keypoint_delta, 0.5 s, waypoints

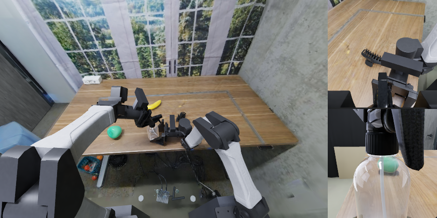R -69 622 376, -100 -1 0, 0 -1 100, 59. L -67 475 376, 79 51 34, 38 5 -93, 27. Camera 637, 0 72 69, 100 0 0

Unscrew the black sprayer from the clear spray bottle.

R505499505499499545501500464 L499503519495495509517500459
